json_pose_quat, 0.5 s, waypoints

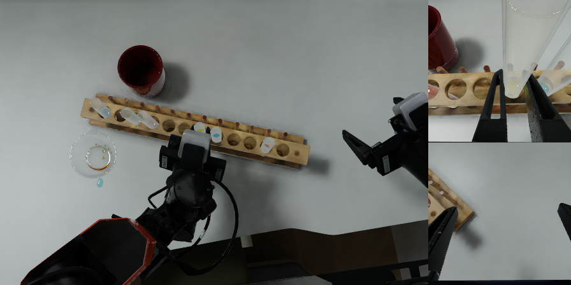R 313 -251 168, 70 33 -63, 42 -91 -1, 94. L 338 26 105, 87 -30 -40, -34 -94 -4, 17. Camera 178 23 935, 17 -2 -99, -12 -99 0
{"right": {"position": [0.313, -0.251, 0.168], "rotation": [0.097, -0.881, -0.193, -0.420], "gripper": 0.094}, "left": {"position": [0.338, 0.026, 0.105], "rotation": [0.078, 0.822, -0.157, 0.542], "gripper": 0.017}}

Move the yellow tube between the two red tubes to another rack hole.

{"right": {"position": [0.313, -0.251, 0.169], "rotation": [0.096, -0.881, -0.194, -0.421], "gripper": 0.095}, "left": {"position": [0.339, 0.026, 0.102], "rotation": [0.080, 0.823, -0.155, 0.540], "gripper": 0.030}}
